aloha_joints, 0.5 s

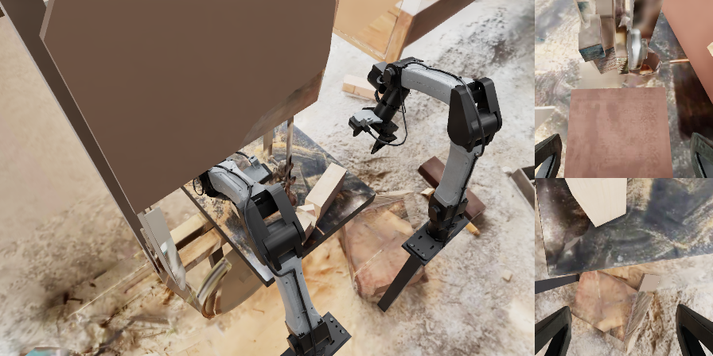R joints -16 101 80 -73 -25 -99, 311 -261 113, 4 43 -90, 99 -12 -1, 79. L joints -7 119 93 -61 38 86, 388 99 80, -4 -62 -79, -100 7 1, 97. Camera -105 465 1015, 45 -37 -81, -64 -77 0
[-0.120, 2.084, 1.616, -1.066, 0.668, 1.504, 0.99, -0.272, 1.767, 1.390, -1.275, -0.440, -1.731, 0.81]

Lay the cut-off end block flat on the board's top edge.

[-0.115, 2.094, 1.617, -1.067, 0.662, 1.515, 1.00, -0.285, 1.739, 1.385, -1.259, -0.442, -1.719, 0.82]
